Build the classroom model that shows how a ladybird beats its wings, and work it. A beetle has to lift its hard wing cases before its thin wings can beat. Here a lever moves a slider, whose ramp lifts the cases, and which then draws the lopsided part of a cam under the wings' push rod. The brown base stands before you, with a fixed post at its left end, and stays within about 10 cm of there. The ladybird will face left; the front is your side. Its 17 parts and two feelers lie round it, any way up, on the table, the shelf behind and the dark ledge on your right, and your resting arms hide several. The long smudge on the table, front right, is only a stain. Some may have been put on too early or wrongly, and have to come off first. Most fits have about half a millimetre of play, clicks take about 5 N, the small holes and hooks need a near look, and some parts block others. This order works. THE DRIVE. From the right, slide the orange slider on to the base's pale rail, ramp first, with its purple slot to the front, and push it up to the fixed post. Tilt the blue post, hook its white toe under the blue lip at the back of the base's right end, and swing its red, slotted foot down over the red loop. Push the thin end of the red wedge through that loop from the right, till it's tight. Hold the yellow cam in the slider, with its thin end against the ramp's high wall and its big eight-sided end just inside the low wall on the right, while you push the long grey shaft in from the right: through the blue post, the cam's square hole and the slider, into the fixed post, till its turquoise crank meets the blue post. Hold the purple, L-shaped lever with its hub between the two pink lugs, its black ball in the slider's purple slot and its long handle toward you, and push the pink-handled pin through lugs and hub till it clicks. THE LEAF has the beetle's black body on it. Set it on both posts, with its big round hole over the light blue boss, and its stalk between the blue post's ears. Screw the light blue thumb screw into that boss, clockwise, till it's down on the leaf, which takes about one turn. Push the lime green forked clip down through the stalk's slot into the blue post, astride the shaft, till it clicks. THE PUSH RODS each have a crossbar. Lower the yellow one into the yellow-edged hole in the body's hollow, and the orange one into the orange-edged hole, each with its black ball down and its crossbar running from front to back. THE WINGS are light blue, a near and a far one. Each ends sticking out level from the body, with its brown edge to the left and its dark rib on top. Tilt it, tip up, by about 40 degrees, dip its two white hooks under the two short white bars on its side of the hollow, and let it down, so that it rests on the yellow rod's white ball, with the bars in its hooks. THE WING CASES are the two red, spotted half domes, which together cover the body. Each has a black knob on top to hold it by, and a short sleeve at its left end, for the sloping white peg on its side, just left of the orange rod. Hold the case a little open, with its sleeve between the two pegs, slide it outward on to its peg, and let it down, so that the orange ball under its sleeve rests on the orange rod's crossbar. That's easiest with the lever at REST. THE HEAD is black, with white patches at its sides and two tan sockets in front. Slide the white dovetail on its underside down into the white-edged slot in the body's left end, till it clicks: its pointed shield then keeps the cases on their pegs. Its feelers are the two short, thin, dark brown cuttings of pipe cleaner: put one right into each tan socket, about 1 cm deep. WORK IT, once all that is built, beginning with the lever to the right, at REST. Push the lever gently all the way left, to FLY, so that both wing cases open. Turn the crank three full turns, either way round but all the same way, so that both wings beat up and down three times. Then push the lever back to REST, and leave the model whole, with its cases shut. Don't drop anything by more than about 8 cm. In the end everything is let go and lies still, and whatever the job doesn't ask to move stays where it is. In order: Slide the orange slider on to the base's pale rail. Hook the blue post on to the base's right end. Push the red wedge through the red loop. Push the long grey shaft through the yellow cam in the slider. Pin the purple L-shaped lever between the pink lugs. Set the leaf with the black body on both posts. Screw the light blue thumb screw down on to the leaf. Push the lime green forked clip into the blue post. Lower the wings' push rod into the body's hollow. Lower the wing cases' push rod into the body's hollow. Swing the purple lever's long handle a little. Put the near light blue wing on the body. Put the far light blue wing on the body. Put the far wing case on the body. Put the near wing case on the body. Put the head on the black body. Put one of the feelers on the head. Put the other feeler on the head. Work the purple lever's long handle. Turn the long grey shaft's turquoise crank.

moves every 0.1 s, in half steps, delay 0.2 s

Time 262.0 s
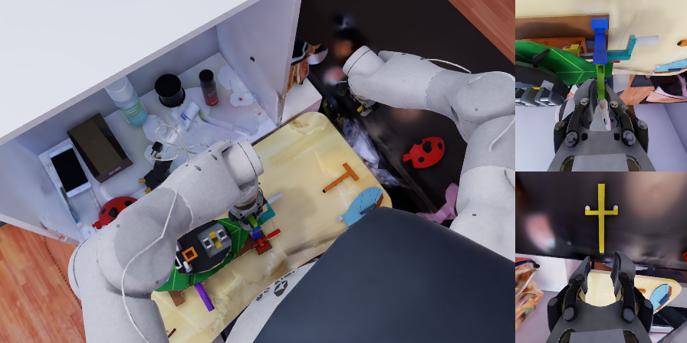C573 R572777389518597517569500428037e596665330 L494755299513597478584501554012e454640264

L500516500
L500512500
L500506500
hold
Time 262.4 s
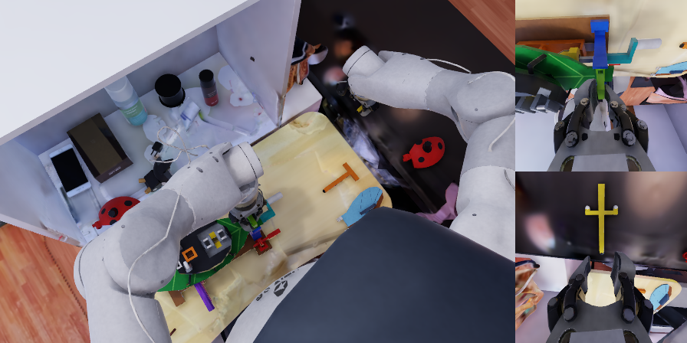C573 R572777389518597517569500428037e596665330 L494757299513597478584501554012e454642264

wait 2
L500506500
L500512500
L500510500
L500510500
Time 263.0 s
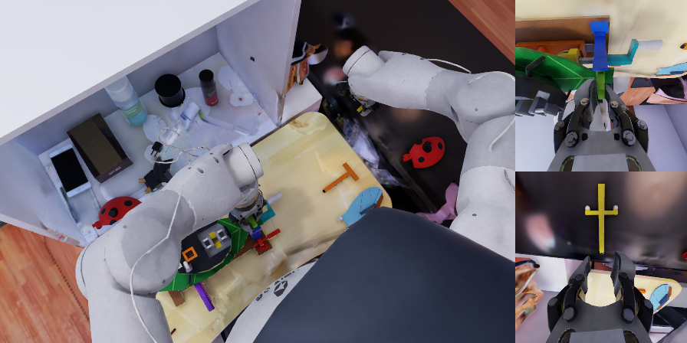C573 R572777389518597517569500428037e596665330 L494759299513597478584501553012e455643264

L500512500
L500510500
L500510500
L500510500e495514497
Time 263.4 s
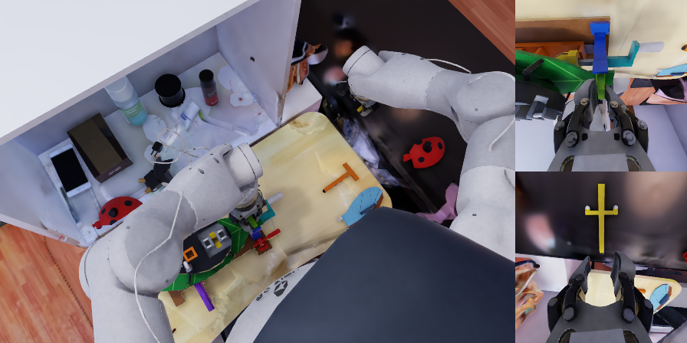C573 R572777389518597517569500428037e596665330 L494760300514596477584501554012e455644264

L500510500e495514497
L501510498
L498510499
L498510499
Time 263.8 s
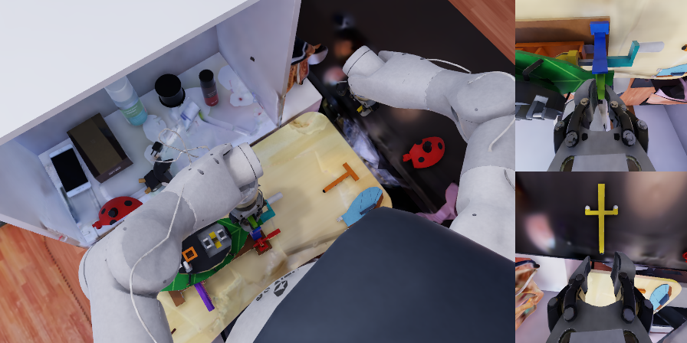C573 R572777389518597517569500428037e596665330 L494760300514596477584501554012e454645263

L500510500
L500510500
L498510499
L498510499
L500510500
L498510499
L498510499
L500506500
L500502500
L500502500500500500516
L500502500500500500516
L500502500500500500513
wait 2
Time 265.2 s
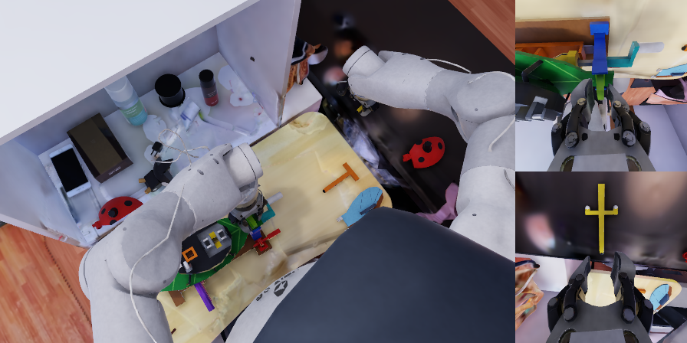C573 R572777389518597517569500428037e596665330 L494760300514596477584501554025e454645263

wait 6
L498482503
L494464508
L491450513505498503500
L490444515508498506500
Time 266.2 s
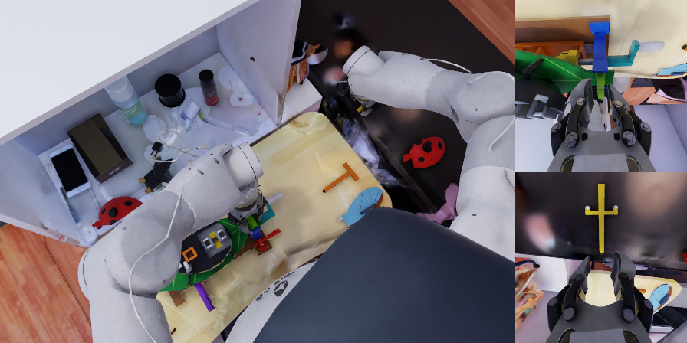C573 R572777389518597517569500428037e596665330 L494758300514596477585501553026e454644263

L495448511517500511500
L496454509527498518500
L504472498516500508500
L509486494e498482499
